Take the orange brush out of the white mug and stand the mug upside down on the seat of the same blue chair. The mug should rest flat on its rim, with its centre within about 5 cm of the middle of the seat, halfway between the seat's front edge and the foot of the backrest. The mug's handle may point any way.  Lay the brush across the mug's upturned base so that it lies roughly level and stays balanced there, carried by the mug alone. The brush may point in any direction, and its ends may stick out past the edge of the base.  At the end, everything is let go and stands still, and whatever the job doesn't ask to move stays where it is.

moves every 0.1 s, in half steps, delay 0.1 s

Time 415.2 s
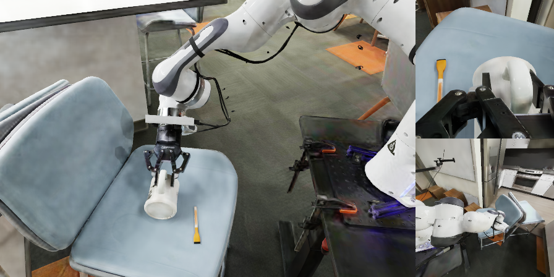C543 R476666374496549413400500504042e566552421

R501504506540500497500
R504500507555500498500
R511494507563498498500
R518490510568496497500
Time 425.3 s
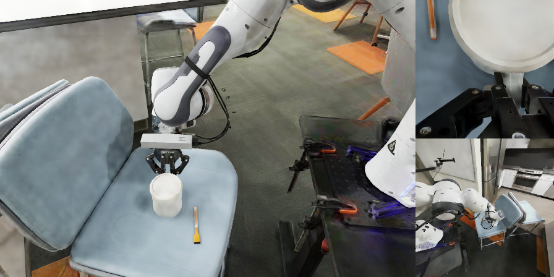C543 R476680388500592460400501502017e558536401

R499512491496502500490
R500510493
R501510495
R501508495
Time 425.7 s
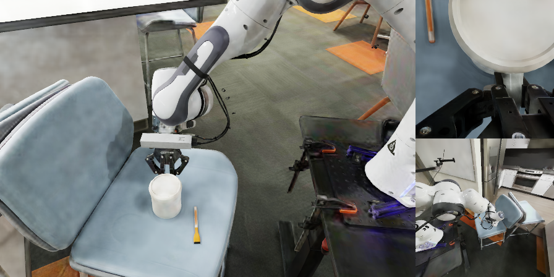C543 R476680387499591458400501503017e558537402

R501508495
R501508495
R502508496
R502508496
R502508496
R502508496
R502506496
R502506496
R502506496
R502506496
R502506496500500500519
R502506496500500500519
R502506496500500500519
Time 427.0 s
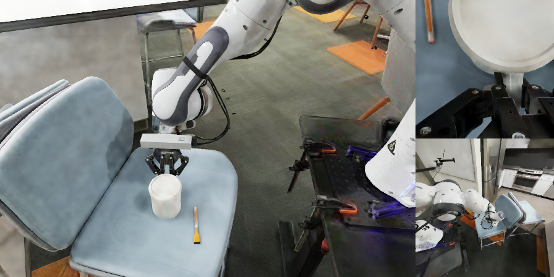C543 R476681387499591458400501503025e558538402

R503504501500500500511
R499496505
R496490509
R496488509
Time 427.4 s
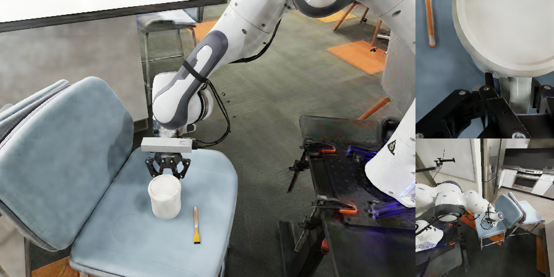C543 R477683385500590457400502503036e558539402

R496488509
R498488508
R499490510
R501490509
R501490509
R500478512
R501466513
R501430522504500500500
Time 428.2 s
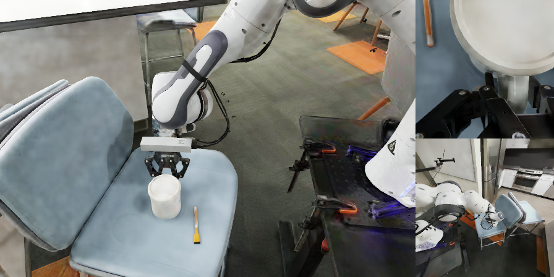C543 R476682386499590457400501503036e558538402

R505394532
R511358538506498499500
R524332541507500496500
R532366535509500495500
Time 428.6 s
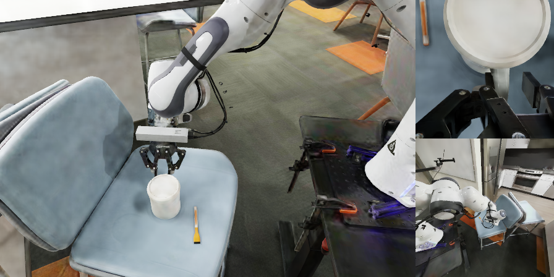C543 R472672388498591458400498502036e560533401

R558378503515500494500
R581392471523498491500
R594426443527498491500
R595448433531498493500
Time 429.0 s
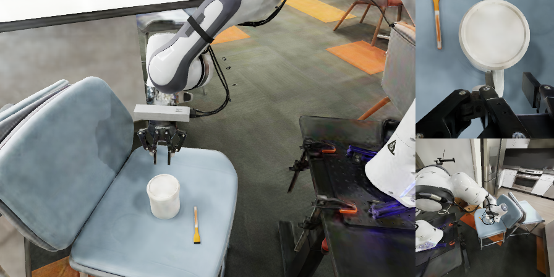C543 R475656387499592461400499500036e565520398

R592470432535498496500
R576482463528500497500
R571486467528500500500
R569486471529500502500
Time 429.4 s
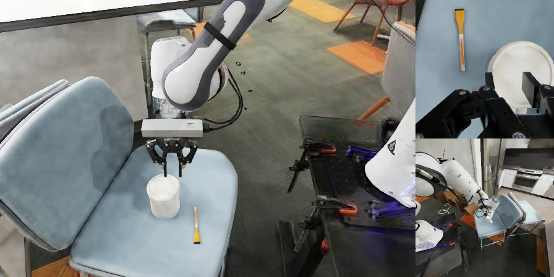C543 R484653374502595470400501497036e568510387

R571488463532498502500
R558484473526500501500
R556494465525500504500
R554504466525500504500
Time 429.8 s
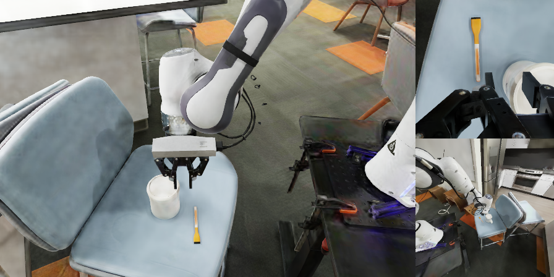C543 R491655365503598479400502495036e569507380

R558516464528498504500
R550538471525498504500
R538556482521500504500
R525572495517500506500
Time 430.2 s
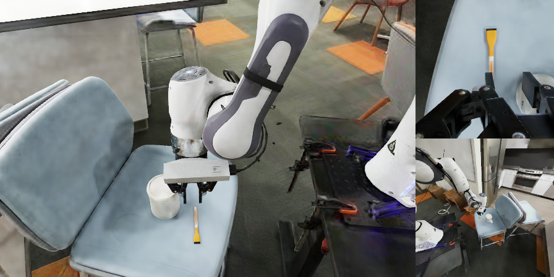C543 R498661356503599489400502493036e568507371

R512558512513502506500
R504566519512502505500
R498570520509502504500
R491574517509500504500
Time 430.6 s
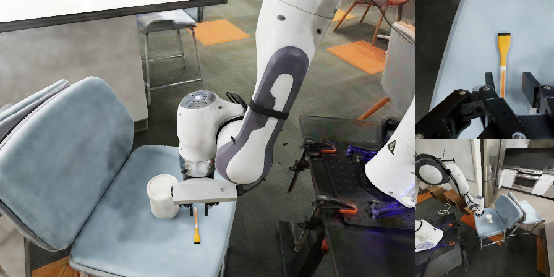C543 R501670356503600493400503493036e564512367

R488562514507500505500
R486558513509500507500
R485548511509500507500
R485540511507500505500
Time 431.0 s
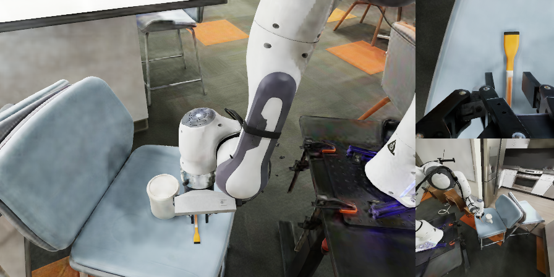C543 R502682357503600494400502493036e559520366

R485532511507500505500
R485524511507502505500
R486520513507502505500
R488510512507502505500
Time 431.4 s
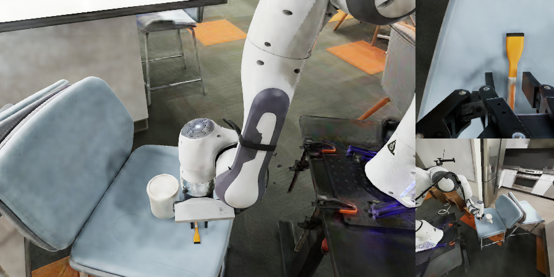C543 R501687356503600495400503493036e557525365

R488508512506500506500
R488508512506500506500
R491510512506500506500
R491510512505500504500
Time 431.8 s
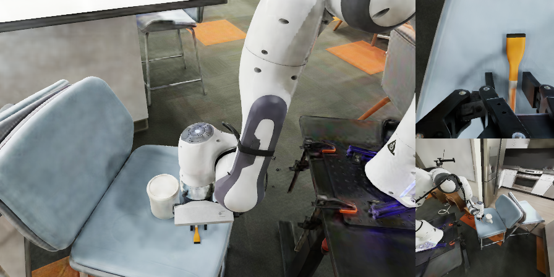C543 R501689356503600496400502493036e556527364

R491508512505500504500
R491508512505500504500
R491508512505500504500
R491506512505500504500
R491506512505500504500
R491506512505500504500
R491506512505502504500
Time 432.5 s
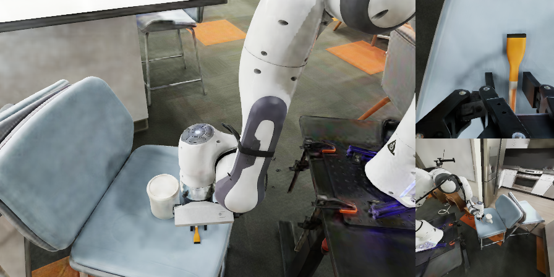C543 R501689356503600496400502493036e556527364

R491506512505502504500
R491506512505502504500
R491506512505500504500
R491506512505500504500
R491506512505500504500
R491506512505502504500
R491506512505502504500
R491506512505502504500
R491506512505500504500
R491506512505500504500
R491506512505500504500
R491506512505502504500
R491506512505502504500
R491506512505502504500
R491506512
R491506512
R491506512
R491506512
R491506512
R491506512
R491506512
R491506512
R491506512
R491506512
R491506512
R491506512
R491506512
R491506512
R491506512
R491506512
R491506512505500504464
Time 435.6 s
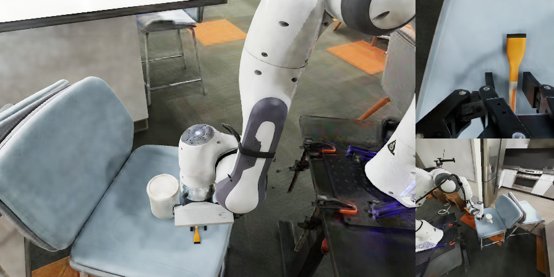C543 R501689356503600497400502493036e556527363

R491506512505500504464
R493506511505500504466
R500508512504500502476
R506510510503500501486
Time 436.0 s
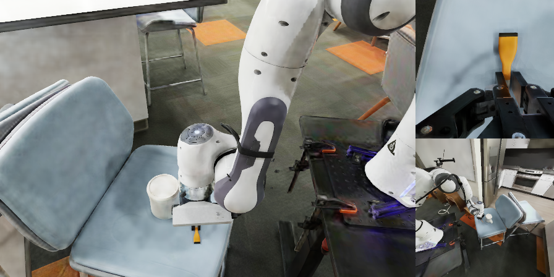C543 R499689356501600497400501493012e556527363

R509510511504500500490
R509510511504500500490
R509508511504500500490
R509508511
R509508511
R509508511
R509508511
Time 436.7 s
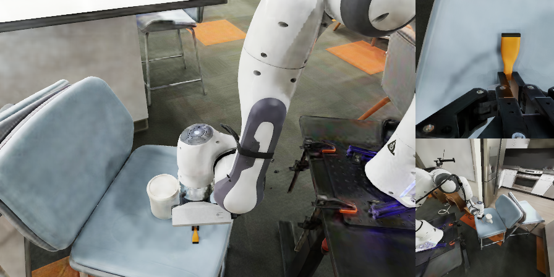C543 R499689356501600497400500493010e556527363

R509496511
R511484510
R511448510
R511410510
